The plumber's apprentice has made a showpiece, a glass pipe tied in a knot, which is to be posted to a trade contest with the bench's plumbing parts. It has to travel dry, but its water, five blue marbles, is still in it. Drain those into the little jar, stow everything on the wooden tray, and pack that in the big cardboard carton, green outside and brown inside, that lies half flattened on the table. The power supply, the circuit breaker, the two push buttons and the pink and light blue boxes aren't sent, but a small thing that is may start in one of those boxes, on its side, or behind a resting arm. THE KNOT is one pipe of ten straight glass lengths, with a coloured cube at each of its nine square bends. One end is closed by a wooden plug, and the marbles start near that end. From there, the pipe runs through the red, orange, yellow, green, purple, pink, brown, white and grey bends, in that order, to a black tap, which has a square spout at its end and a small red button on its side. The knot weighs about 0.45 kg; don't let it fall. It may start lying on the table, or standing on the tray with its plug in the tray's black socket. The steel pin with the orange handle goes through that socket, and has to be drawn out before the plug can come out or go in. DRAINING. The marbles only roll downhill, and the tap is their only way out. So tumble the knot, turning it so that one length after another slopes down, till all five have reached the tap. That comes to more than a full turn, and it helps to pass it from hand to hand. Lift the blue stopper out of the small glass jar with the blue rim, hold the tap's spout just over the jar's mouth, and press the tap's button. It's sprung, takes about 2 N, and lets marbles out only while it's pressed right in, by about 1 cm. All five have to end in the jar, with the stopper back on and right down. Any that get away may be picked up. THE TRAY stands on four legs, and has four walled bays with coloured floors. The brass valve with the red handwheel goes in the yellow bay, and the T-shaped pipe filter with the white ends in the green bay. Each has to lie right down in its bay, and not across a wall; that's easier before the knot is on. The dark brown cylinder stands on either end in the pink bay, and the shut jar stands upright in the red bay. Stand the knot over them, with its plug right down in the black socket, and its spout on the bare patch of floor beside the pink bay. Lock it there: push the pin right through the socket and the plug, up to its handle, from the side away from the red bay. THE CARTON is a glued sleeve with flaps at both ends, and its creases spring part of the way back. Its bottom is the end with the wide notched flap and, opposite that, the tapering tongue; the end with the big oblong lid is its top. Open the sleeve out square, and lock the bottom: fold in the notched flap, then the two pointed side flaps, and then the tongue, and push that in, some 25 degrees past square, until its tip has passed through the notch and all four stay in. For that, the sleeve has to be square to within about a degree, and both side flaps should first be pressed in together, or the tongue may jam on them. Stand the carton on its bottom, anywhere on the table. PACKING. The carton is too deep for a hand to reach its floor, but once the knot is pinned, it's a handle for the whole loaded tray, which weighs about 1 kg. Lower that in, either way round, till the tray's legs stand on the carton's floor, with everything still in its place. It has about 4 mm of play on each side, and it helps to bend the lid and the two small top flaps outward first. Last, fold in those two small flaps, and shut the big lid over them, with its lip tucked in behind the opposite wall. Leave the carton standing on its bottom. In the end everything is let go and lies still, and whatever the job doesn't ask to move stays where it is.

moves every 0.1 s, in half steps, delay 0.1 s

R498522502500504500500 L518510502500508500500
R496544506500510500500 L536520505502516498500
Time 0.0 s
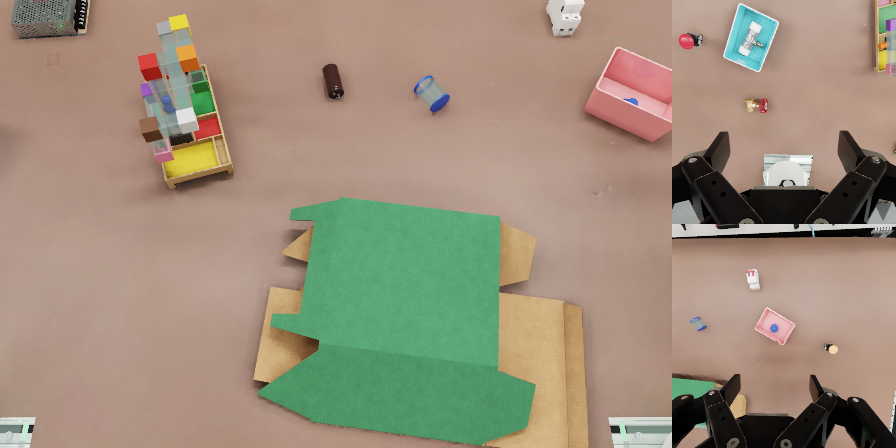C567 R644599388502600499600498496088e632540270 L357588368502599488600498505089e367538260

R492572510500516500500 L558532507502526498500
R488590512502522500500 L574544510504532496500
R486586510502520500500 L570542508504530496500
R484588508502522502500 L572542506504532496500
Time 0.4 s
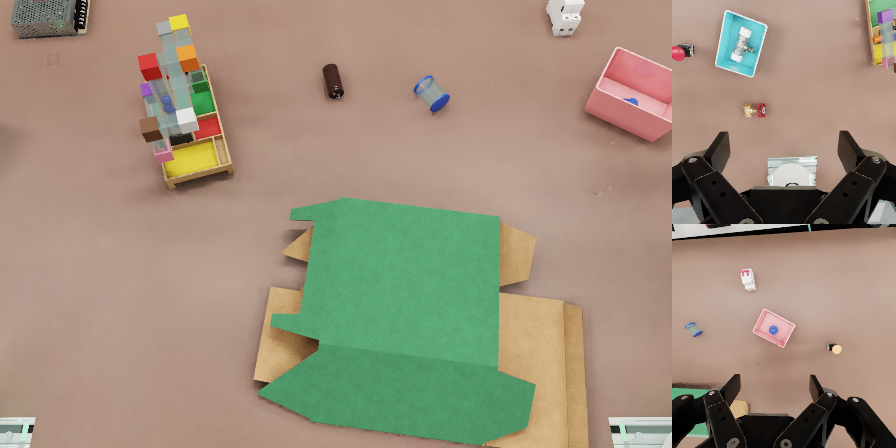C567 R644610389502600499599498489088e632541271 L365593370501599488600498493089e368538260

R482586508502522502500 L574542504506534496500
R482588508502524502500 L578542504506536494500
R480594510502524502460 L582544502506536494500
R478596510502524502460 L584544500506536494500
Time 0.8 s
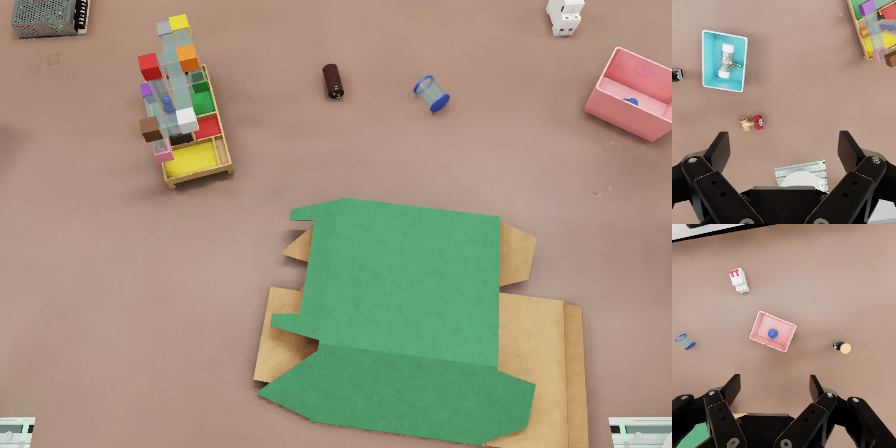C567 R643624390502600499598498479088e631541273 L376599372500599489597497477089e369538260

R478596510502524502460 L582542500506536494500
R478596510502526504467 L582542500506536494462
R478596512502526504482 L582542500506538494462
R480594512502526504492 L582542502506538494462
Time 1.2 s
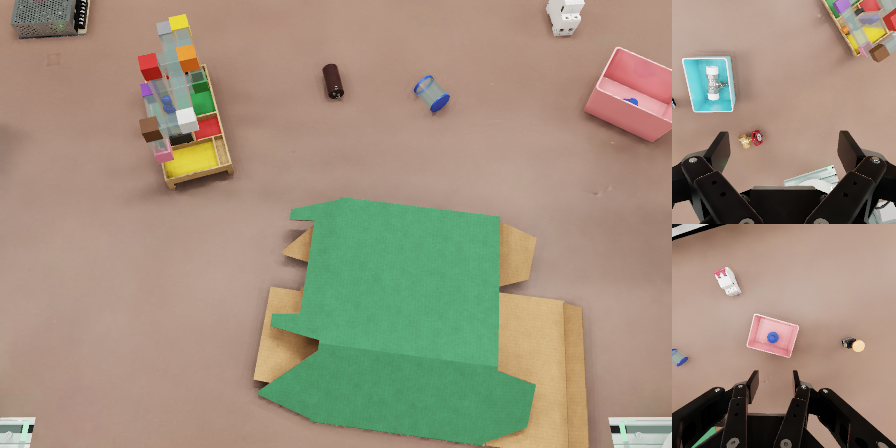C567 R641639392502600499595498468040e630543276 L387606373499600491592497460073e371538260

R480594512502526504500 L582544504504538494478
R478596514502526504500 L584544506504536494493
R478594514502524504500 L582546508504536494500
R480596512502524502500 L584546510504536494500
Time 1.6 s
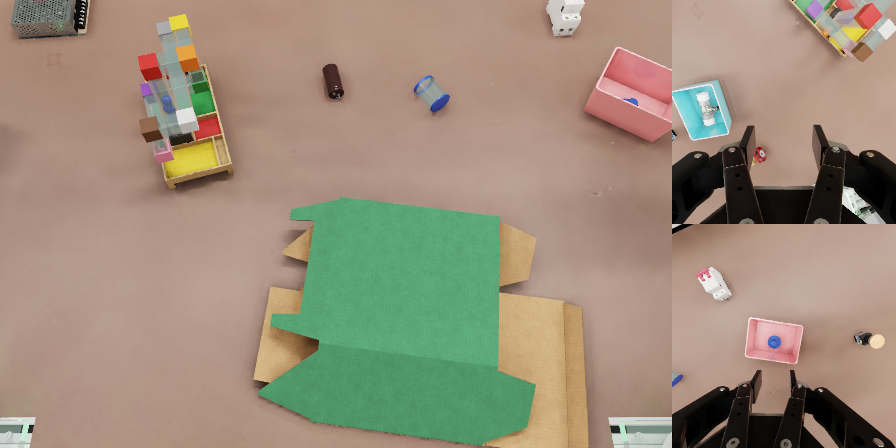C567 R639653393501600499590498457040e630545282 L399612374499600494583497444050e373538261

R480596512502522502500 L584546510504536494500
R482594512502522502500 L584546510504536494500
R482592510502520504500 L586546510504538494500
R484590510502516504500 L588548510502540496500
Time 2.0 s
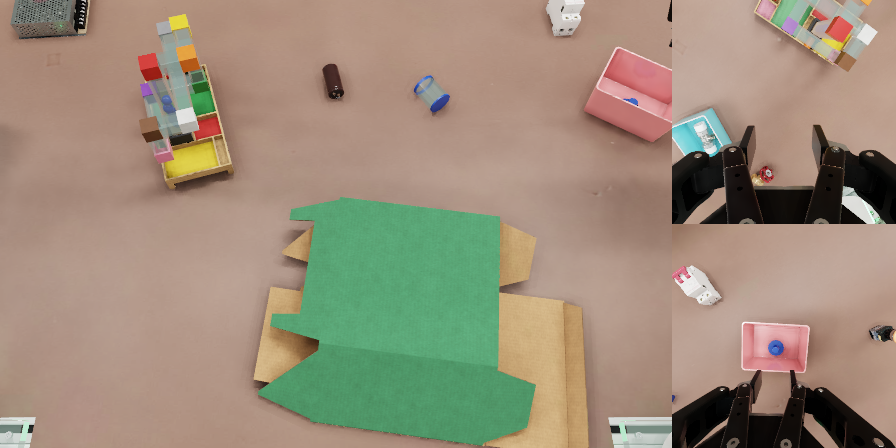C567 R638668395501600499586498449040e628548288 L411619375499600495572497430050e375539264

R486582508502514502500 L582544508502536496500
R490570506502510502500 L584546510502538496500
R490560504502508502500 L584546514504538496500
R490548504502506502500 L578542514504536498500
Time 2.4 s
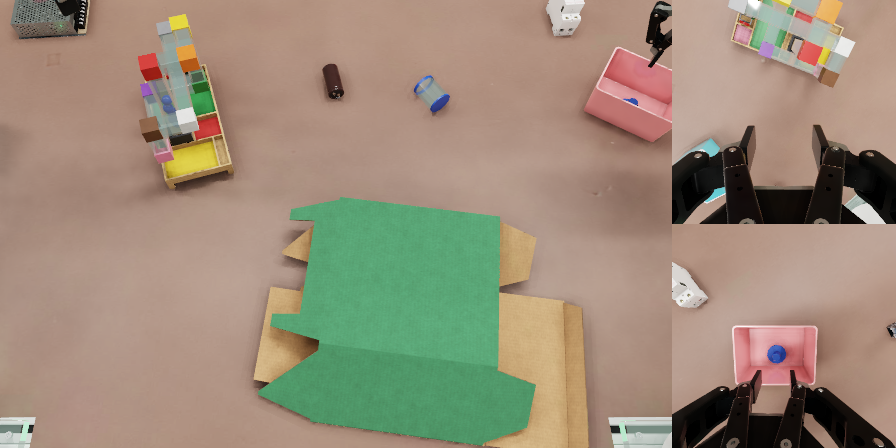C567 R637680395501600499584498446040e628552293 L423626376500600496558497418050e378540268

R490530502502506502500 L580544516504536498500
R490514502504506502500 L580546518504538500500
R490502502504506502500 L572540520506534500500
R490496500502504504500 L560542521506530502500
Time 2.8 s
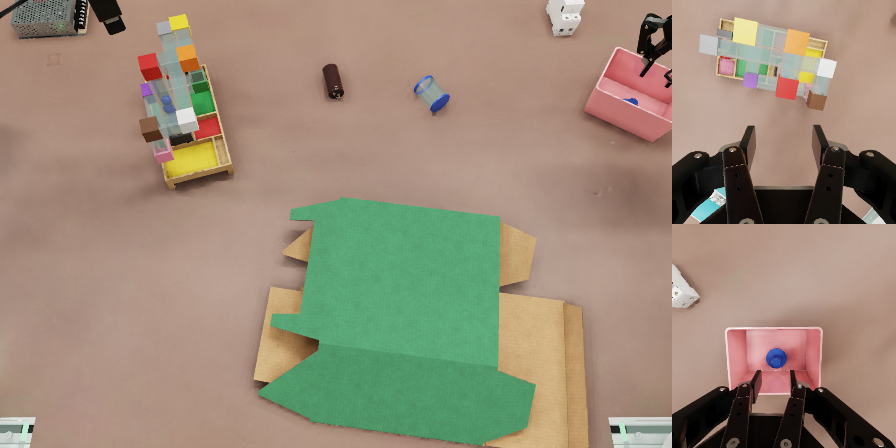C567 R637684396502600499584498445040e627554296 L435634376501600497543497410050e381542272

R490496500 L546540521506524502500
R490496498 L534536521504520502500
R492496498 L528530521504518502500
R496496498 L518518518504514504500
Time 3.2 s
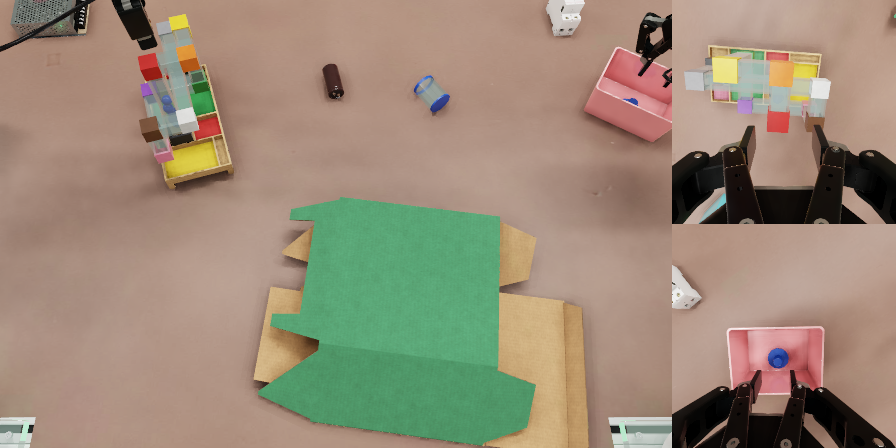C567 R636684396500600499583499444040e627554296 L441640377501600498534497406050e383544275

R498496498 L514514516504510504500
R498496498 L510512516504508502500
R500496498 L510512514504508502500
R500496498 L508514514504508502500
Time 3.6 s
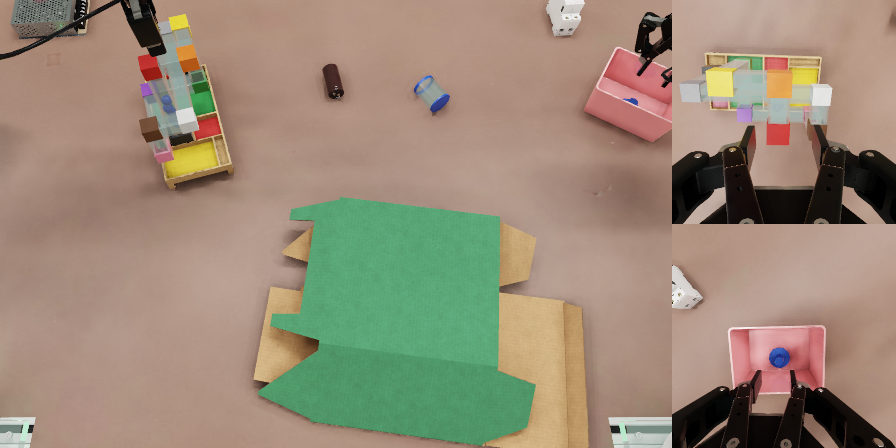C567 R636684396500600499583500444040e627554296 L442643377501600498532497405050e384545277

R500496498 L508516512504506502500
L508516512504506502500
L506514510504506504500
L504508510504506504500
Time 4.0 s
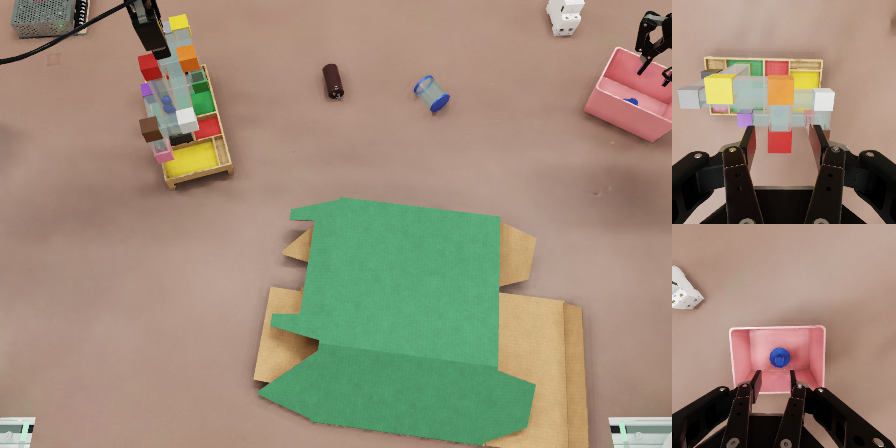C567 R636683396500600499583500444040e627554295 L443646378501600498531497405050e384545278

L502502508504506504500
L502498510506504502500
L502496510506504502500
L500498508504504502500
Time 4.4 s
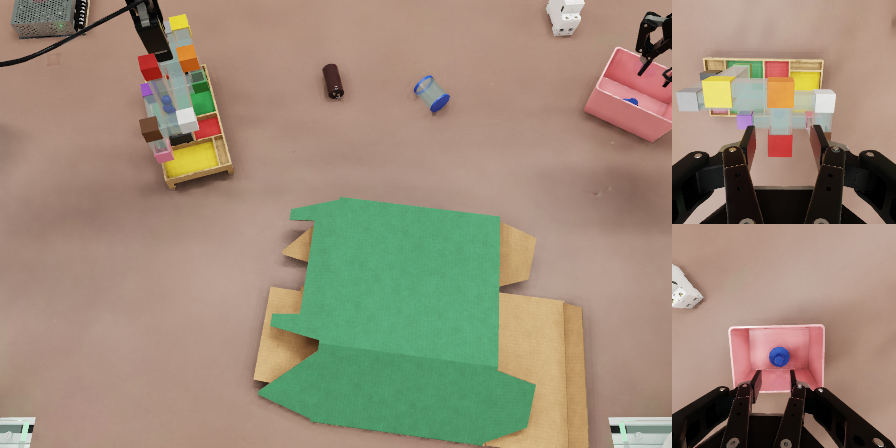C567 R636683396500600499583500444040e627553295 L443646378501600498530498405050e385546279

L500498504
hold
hold
hold
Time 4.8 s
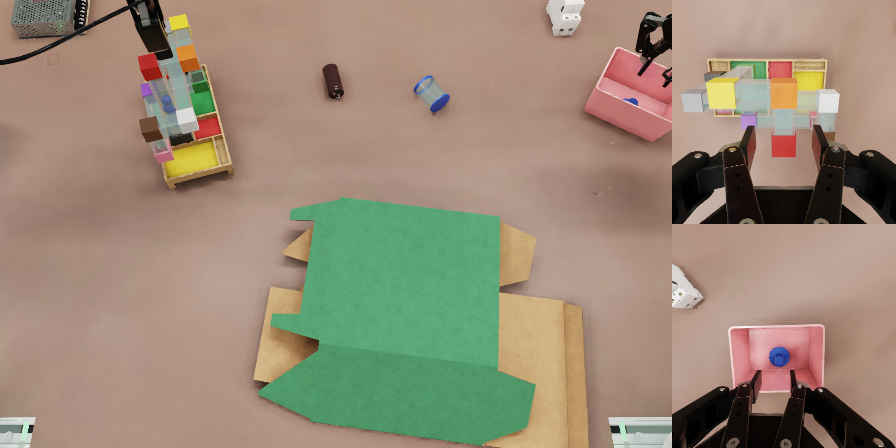C567 R636683396500600499583500444040e627553295 L443646379500600499529499404050e385546279

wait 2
R500514500 L500510502
R500528500 L500520502
R500552500 L500534502
R500570502 L500546500
R502564506 L498540498
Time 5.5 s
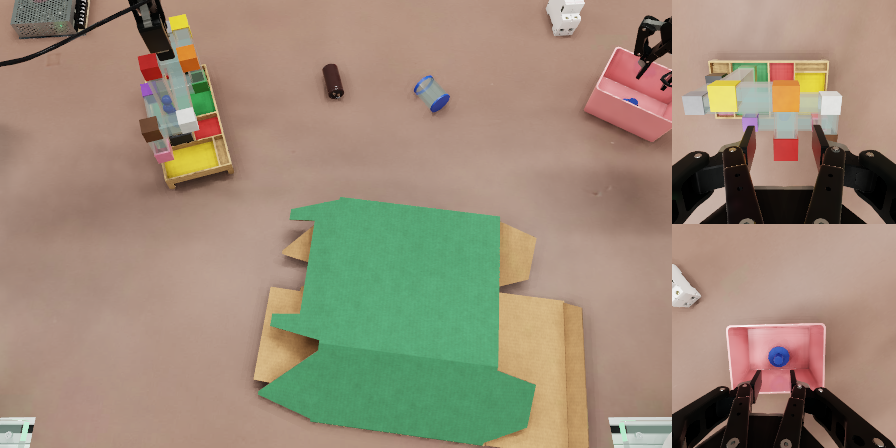C567 R636687395500600500583500444040e627554296 L444648380500600500529500404050e385546280

R504566508 L498542494
R504560510 L496538492
R504556510 L496534492
R504544512 L494526492
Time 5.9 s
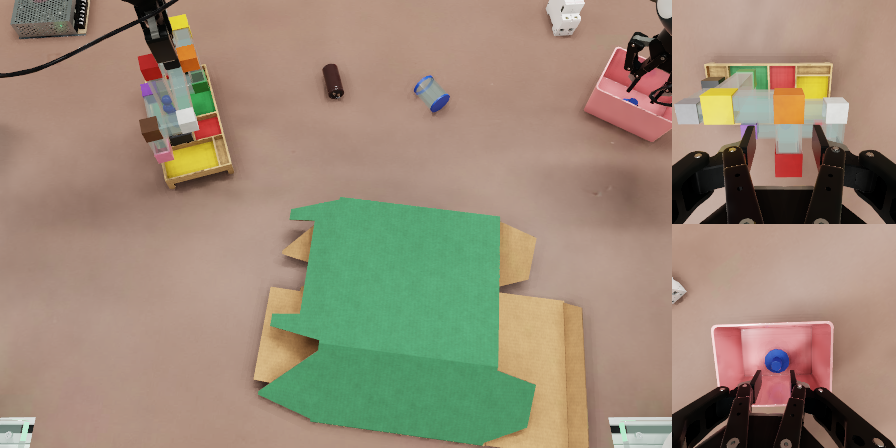C567 R636694394500600500582500443040e627557299 L444654380500600499528499404050e386548282

R504538512 L494522492
R504534512 L494520492
R504532512 L494520492
R504534512 L494522492
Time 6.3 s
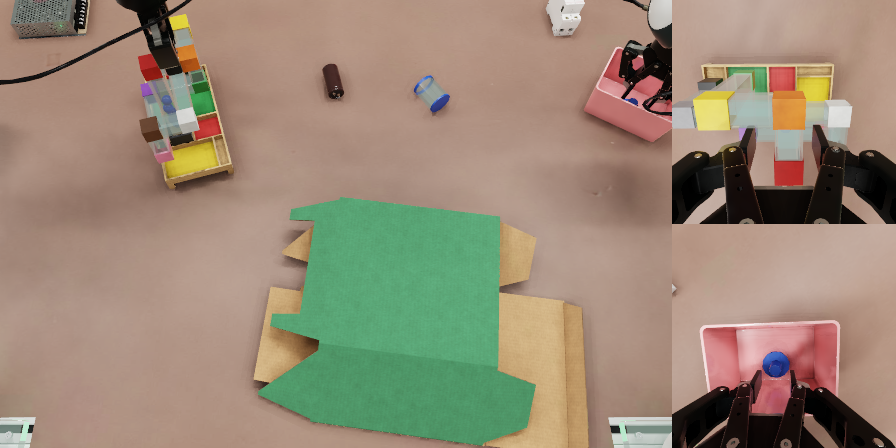C567 R635698394500600500582499443040e626559301 L444656380500600499528499404050e386548283

R504530512 L494518492
R504530512 L494518492
R504532514 L494520492
R504530514 L494518492
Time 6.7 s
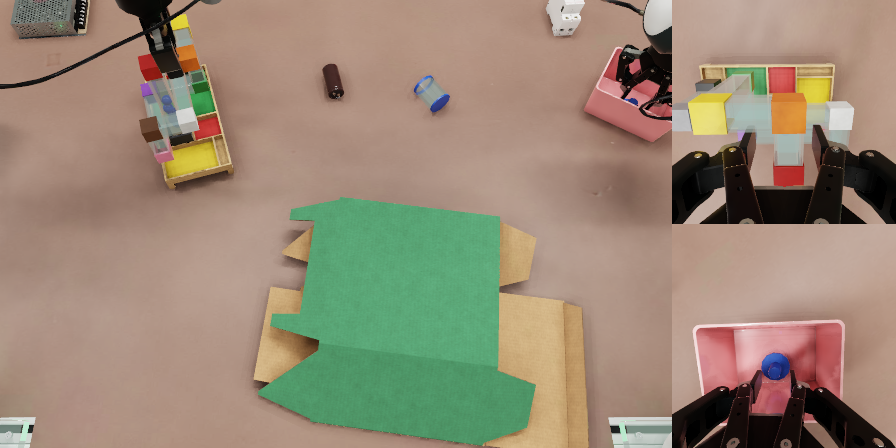C567 R635700394500600500582499443040e626560302 L444658380500600499528499404050e386548283

R506526514 L494516492
R506520514 L494512492
R506516514 L494508494
R506514514 L496506494
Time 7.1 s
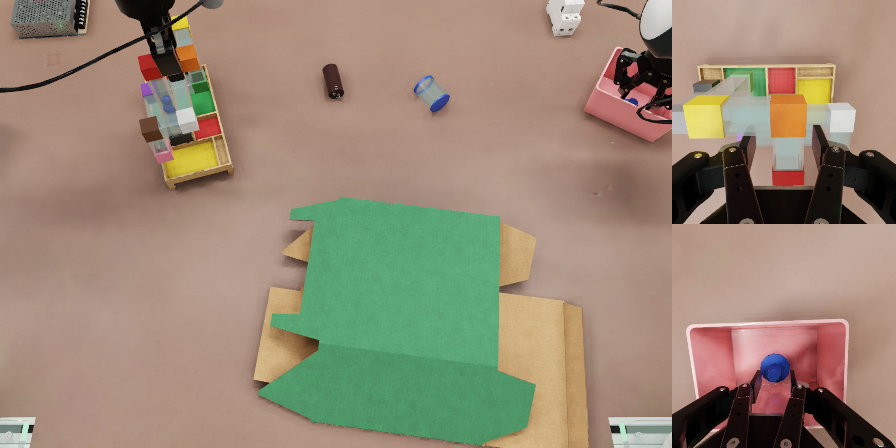C567 R635702394501600500582499443040e626560303 L444659380500600499528499404050e386548283

R506514514500498500460 L496502496502498500460
R506514514500498500460 L496500496502498500460
R504512512500498500460 L496498498500498500460
R500508508500500500475 L496494496500498502466
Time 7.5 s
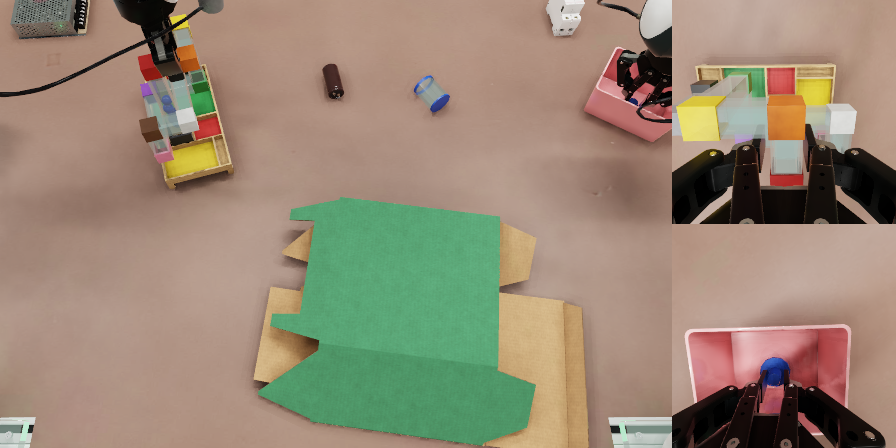C567 R636702395500600500583500444017e626561304 L444660379500600500528499404024e386548283

R498508502500500500482 L496494498500498502477
R498506498500500500482 L496494498500498502476
R498506496500500500482 L496494498500498502476
R498506496 L496494498
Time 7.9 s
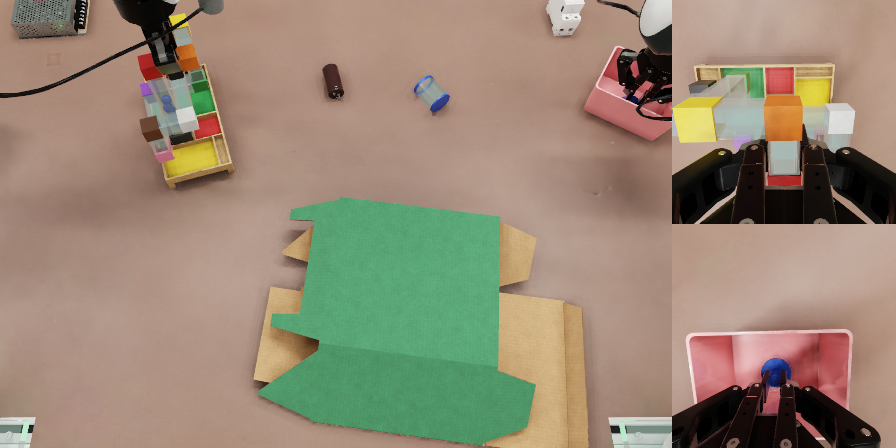C567 R636703396500600500583500444017e626562304 L444660379500600500528500404024e386548283

R498506496 L496494498
R498506496 L496494498
R498506496 L496494498
R498506496 L496494498
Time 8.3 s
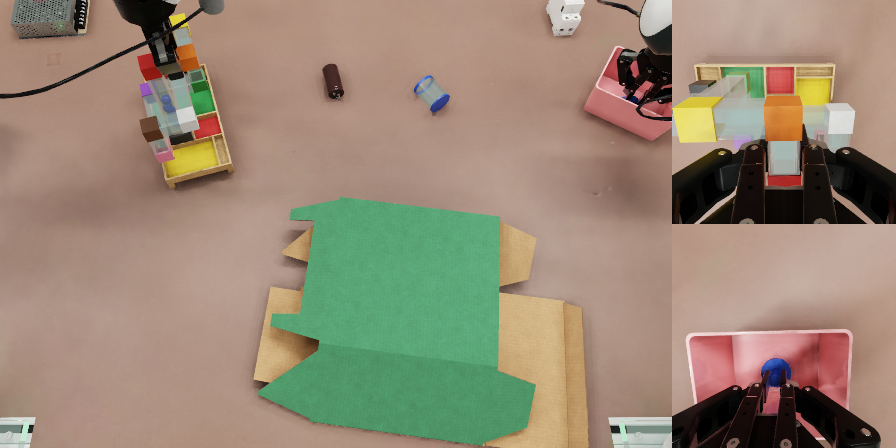C567 R636703396500600500583500444017e626562304 L444660379500600500529500404024e386548283

R498506496 L498494498
R498506496 L500494498
R498506496 L502494500
R498506496 L502494500
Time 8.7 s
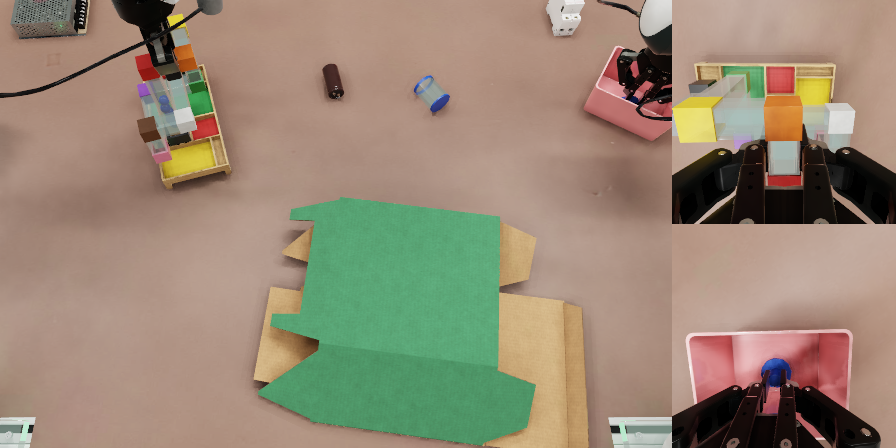C567 R636703396500600500583500444017e626562304 L443660379499600499529500404024e386548283

R498506496 L504494500
R498506496 L504496500
R498506496 L504496500
R498506496 L504498500
R498506496
R498506496
R498506496
R498506496
R498476496 L502492502
R498446496 L502486502
R498416496 L502478502
R498410494 L502478500
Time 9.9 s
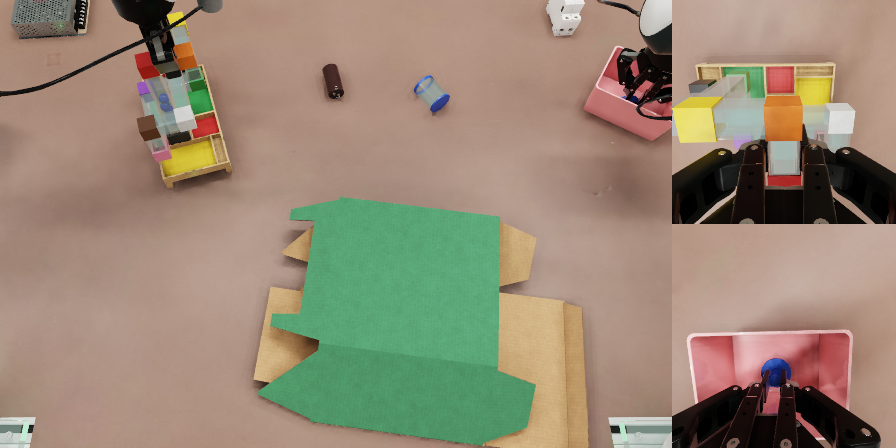C567 R636701397500600501583500444017e627561303 L443659379499600500529500404024e386548282

R494388488 L504478502500506498490
R492378482498498498490 L506478502500510498490
R494396478 L508484502498510498490
R475408469498492496490 L510486502498518498490
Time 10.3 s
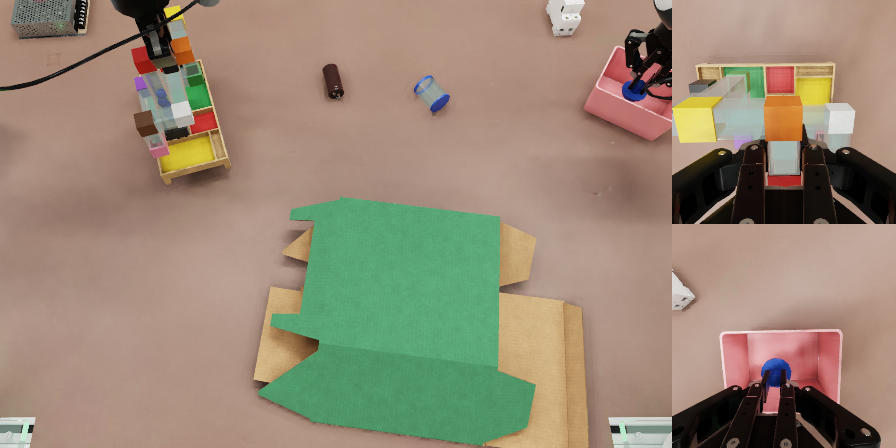C567 R634690398498600501583502444017e627557299 L443656379499600501528501404024e386547281

R453420463498488494490 L514488504498524498490
R457440461498488494490 L514490506498522498490
R445454455498486494490 L516490508498526498490
R443466451498486494490 L516490510498530498490
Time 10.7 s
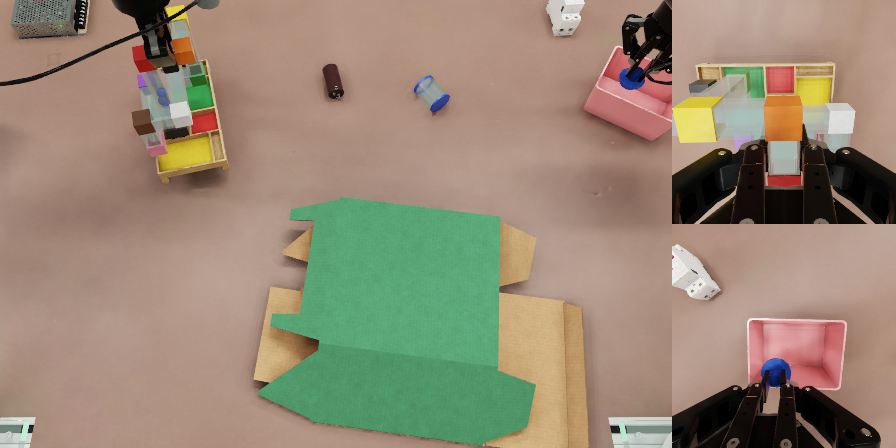C567 R627684397498600501586502450017e625554295 L444655378499600500521501402024e386547280

R437470447498484494490 L518492512498534498490
R433472447498484494490 L520496514498536498490
R429472448500482494490 L520502516498536498490
R429472450502482494490 L520506518498536498490
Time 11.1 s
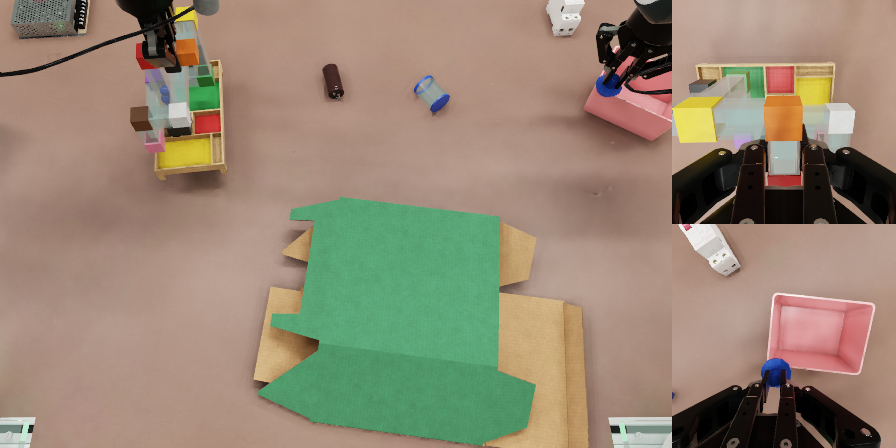C567 R615684392498600499591502458017e623552293 L446654377499600500506500400024e386547280

R429474450502482494490 L518512520498532500490
R429476450502482494490 L518518522498528500490
R429476452504482494490 L516522522498520498490
R431476454504482494490 L515526524498516498490
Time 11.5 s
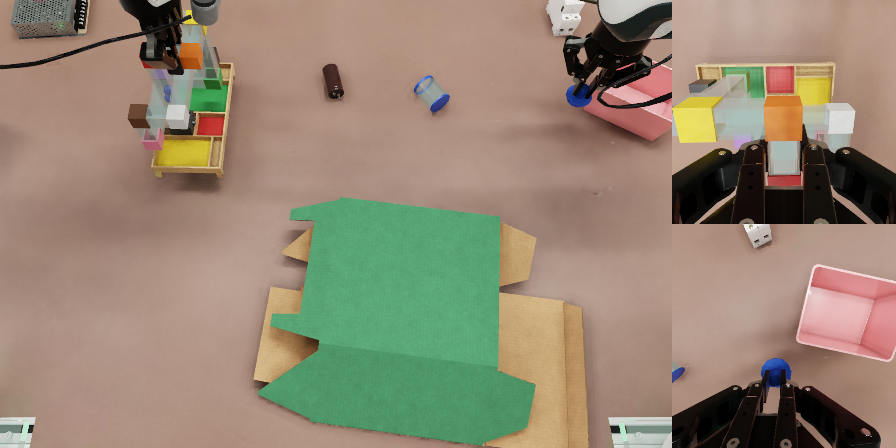C567 R602685388497600498594502467017e620552291 L447655377499600500495500400024e386547281

R431476454504482494490 L513526526498512498490
R431476454504482494490 L513526528500510498490
R431476456504482494490 L513524528500508496490
R431476456504482492490 L515520528500508496490
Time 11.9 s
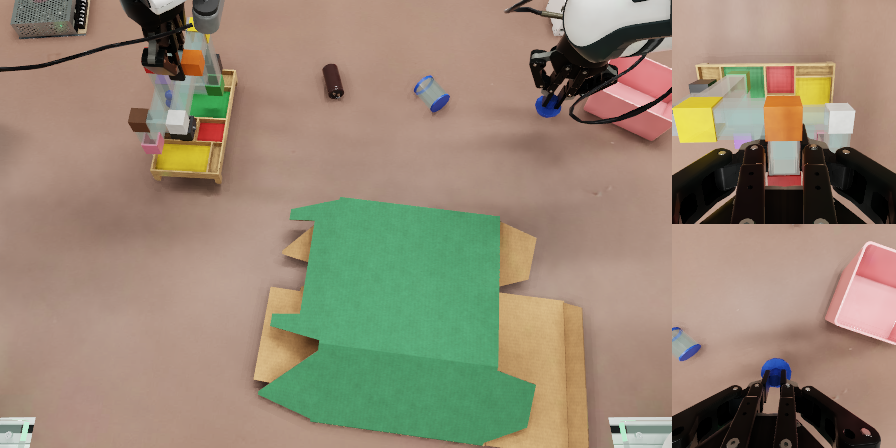C567 R588686383497600498597502477017e616551290 L447657376498600500493499400024e387548282

R433478459504482492490 L513516528500508496490
R433478461506482494490 L513514528500508496490
R433480461506482494490 L513510528500508496490
R433482463506482494490 L513510528502506496490
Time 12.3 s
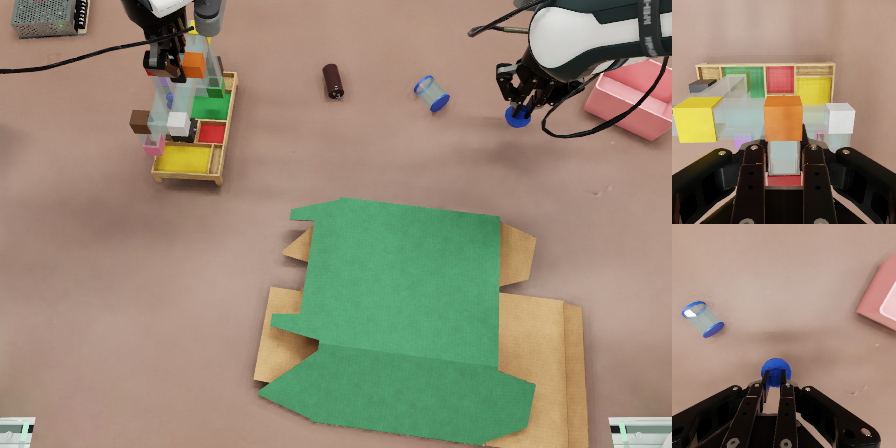C567 R575686379497600498599503488017e613551289 L447658376498600499493499400024e387548282

R433484463504482494490 L513510528502506496490
R433486465504482494490 L511510526500506496490
R431488468506482492490 L510508518
R431490472506482492490 L506506512
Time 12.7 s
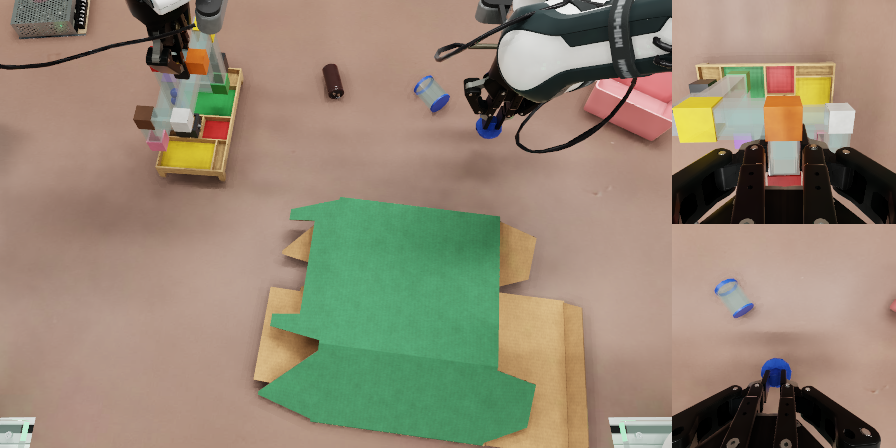C567 R563686373497600498600503499017e610552288 L448659379499600500490500400024e387549284

R428492476506482492490 L504502504
R424494480506484494490 L502498496
R424494482506484494490 L500496492
R424494484504484494490 L498496492
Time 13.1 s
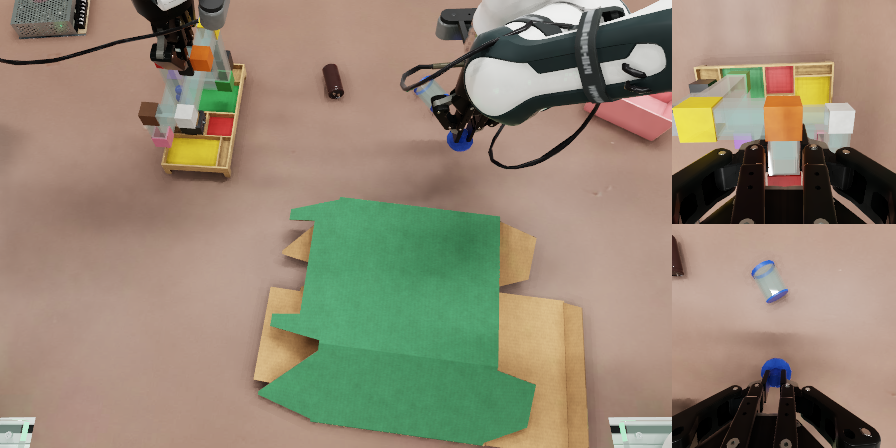C567 R550687368497600498599503510017e606553288 L449660381500600500490500401024e387550286

R424494484506484494490 L496496492
R424492484506484494490 L494496494
R424492482504484492490 L494496494
R424492482504482492490 L494496494
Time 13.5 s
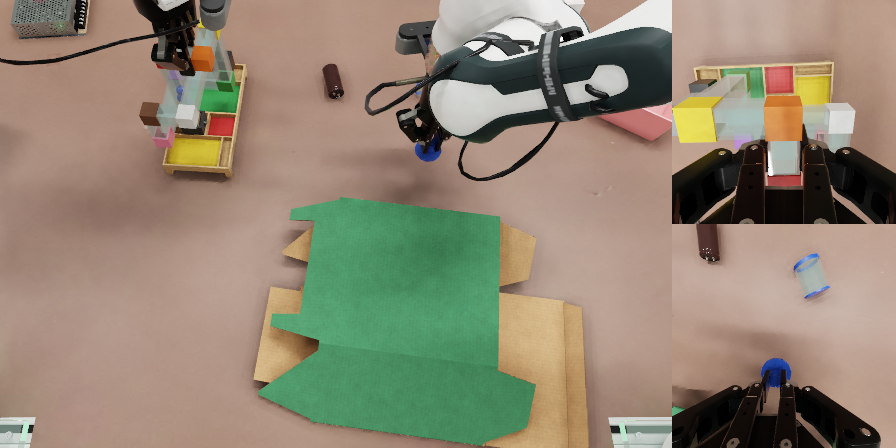C567 R537688364497600498598504520017e602555289 L449660381500600500490500401024e387550286

R424492482504482492490 L494496494
R424492482504482492490 L494496494
R426492482504482492490 L494496494
R426492484504482492490 L496496496
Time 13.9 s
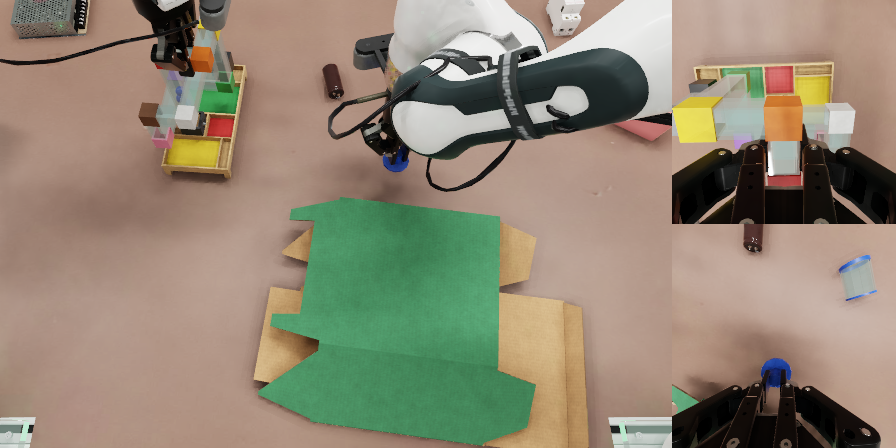C567 R524690360497600498595504530017e597558290 L449660380500600499490499401024e387550286

R426492484506482492490 L496498496
R424490484506482492490 L496500496
R422496484506480492490 L498502496
R424500484506480492490 L498502496
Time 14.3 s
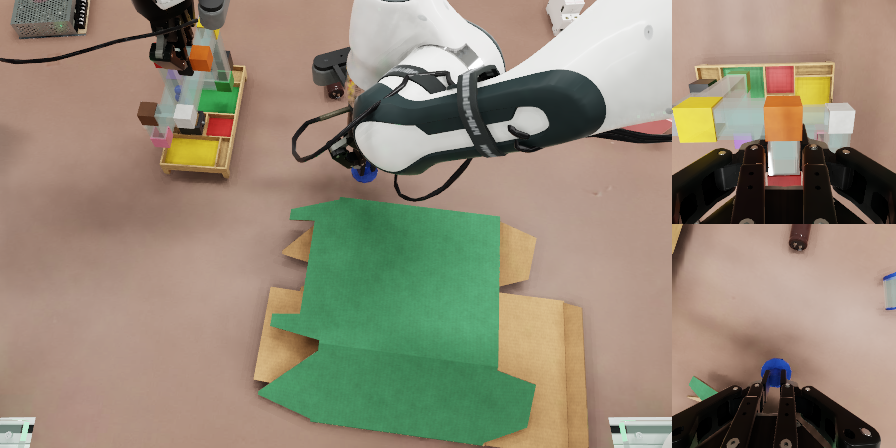C567 R511691355497600498592504539017e592563291 L449659380500600499490499401024e387550286

R432504489506482492490
R452502495506486492490
R468506501504490492490
R480508506506492492490
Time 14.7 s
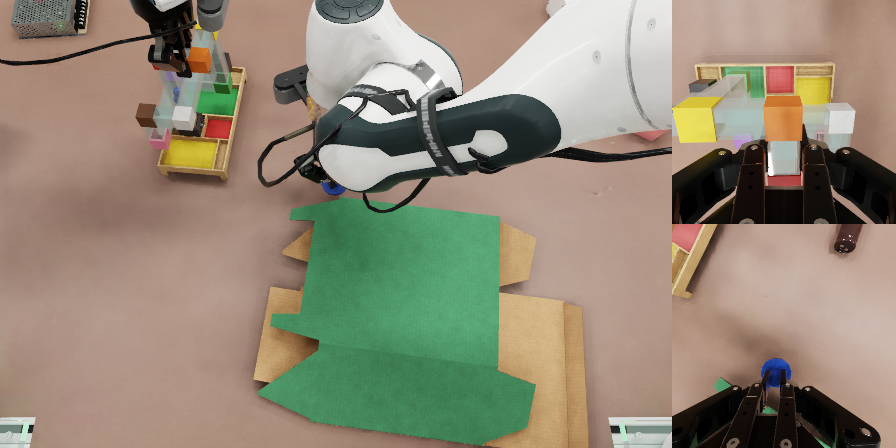C567 R501694352497600498589504545017e587567292 L448659380499600499490499401024e387550285

R486508508506492492490
R488506508506492492490
R492500506506492492490
R496496508506494492490
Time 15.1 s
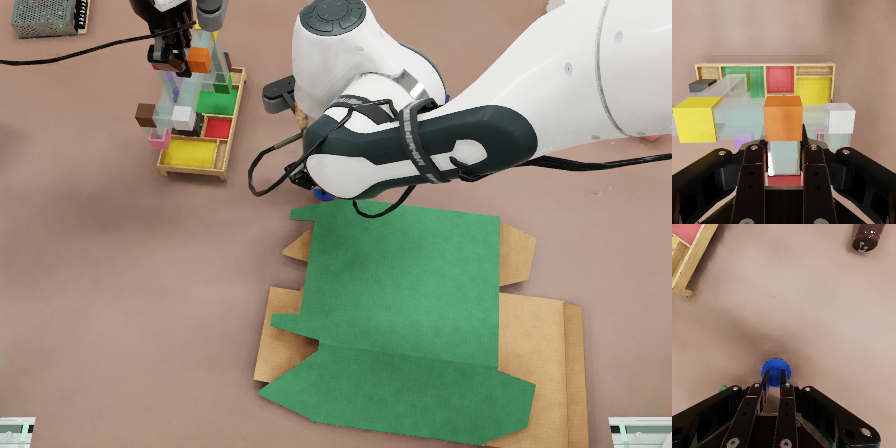C567 R498698352497600497588504547017e584571293 L448659380499600499490499401024e387550285

R502496508506496494490
R506496508506496494490
R508498510506496494490
R506498510508496494490
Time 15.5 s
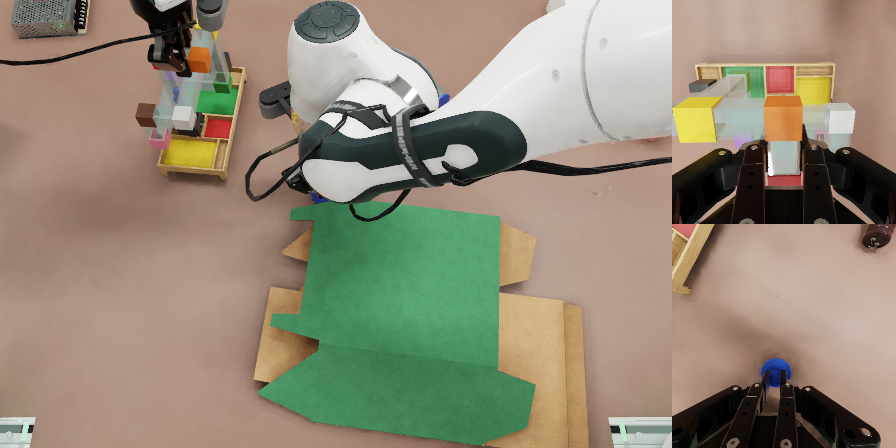C567 R498700351498600496588504547017e583572294 L448659380500600499490499401024e387550285

R504494512508496494490
R504488514508496494490
R504484514508496496490
R504482514508496496490
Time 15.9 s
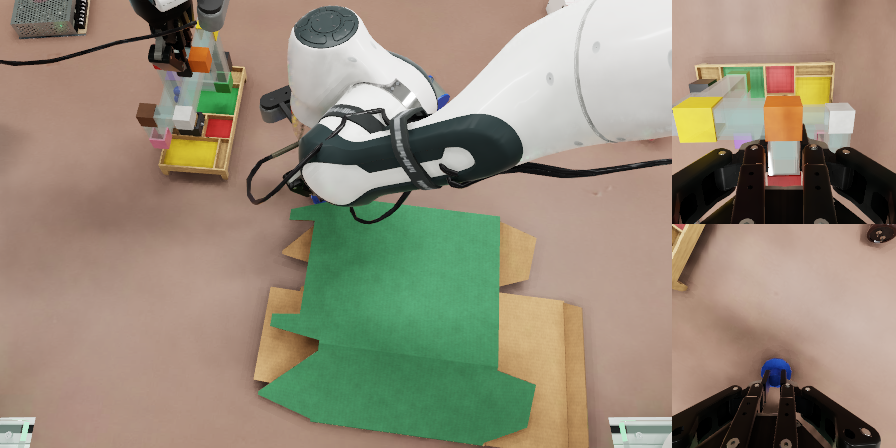C567 R498702351498600496588503548017e583573294 L448659380500600500490500401024e387550285

R504482512508496496490
R504482512508498494490
R504482510508498496490
R506486504506500496490
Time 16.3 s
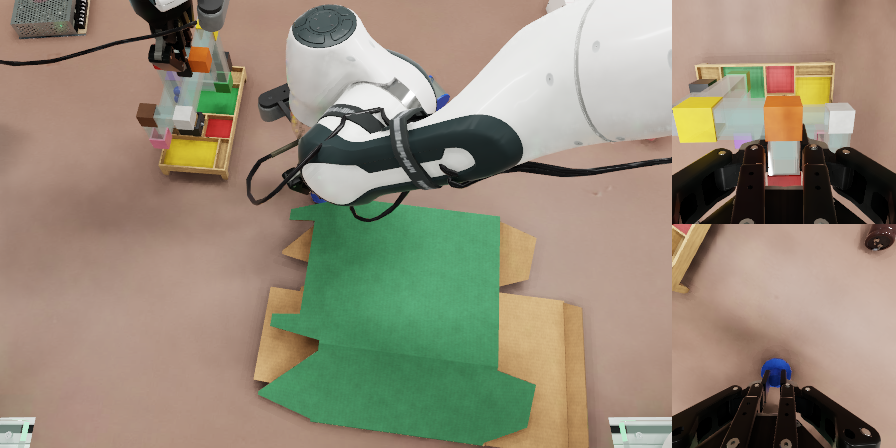C567 R498701352499600498587502550017e583573294 L448659380500600500490500401024e387550285

R508488500
R508490498
R508492496
R510494496
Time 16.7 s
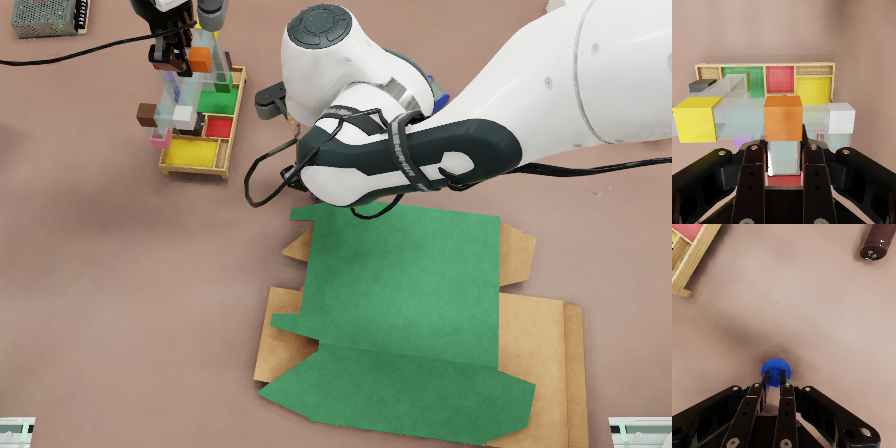C567 R497700353499600500587500550017e582573293 L448659380500600500490500401024e387550285

R510498494
R508500494
R506502496
R502502496
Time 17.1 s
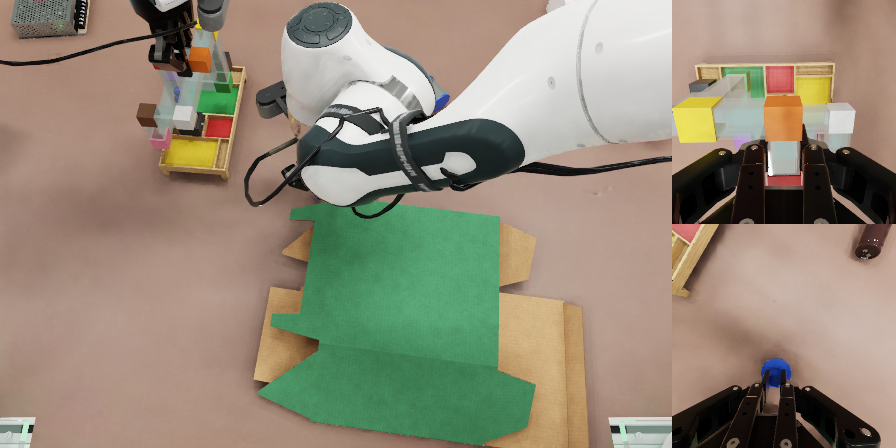C567 R499699353500600500587500549017e583572293 L448659380500600500490500401024e387550285

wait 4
R498502502
R498506502
R498512502
R498518502
R498522502
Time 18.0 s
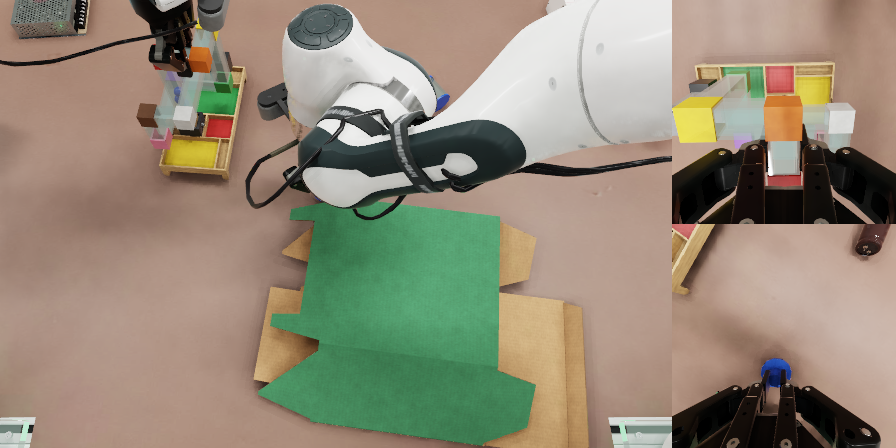C567 R499700352501600500587499549017e583572293 L448659380500600500490500400024e387550285

R496526504
R494526506
R492528506
R490526508
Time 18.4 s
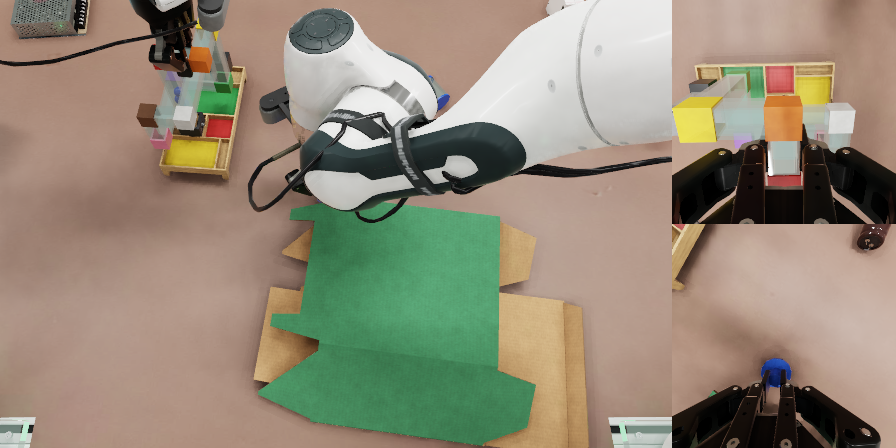C567 R500701352501600500587499549017e583572293 L448659380500600500490500400024e387550285

R490522508
R490518508
R490516510
R490516510500500502522 L500502502500500500526
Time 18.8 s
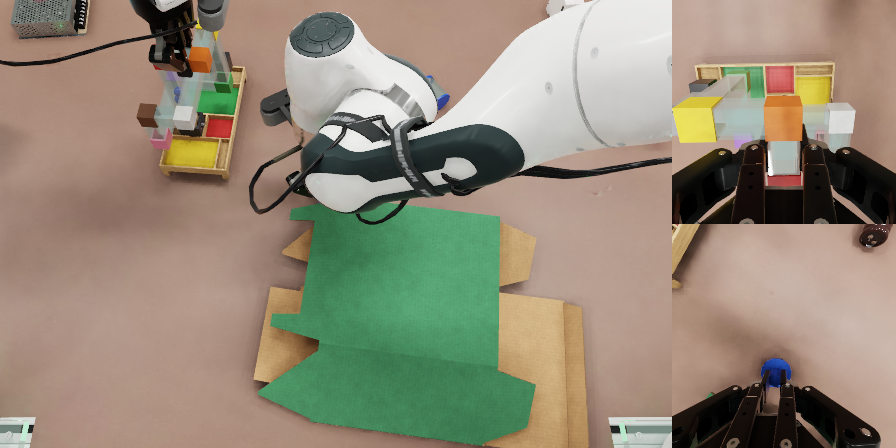C567 R500702351501600500587499549017e582573293 L448659380500600500490500400024e387550285

R490516510500500502522 L500502502500500500526
R490514508500500502522 L500502502500500500526
R490512508500500502515 L498502500500500500519
R490506508 L498506498500500500507
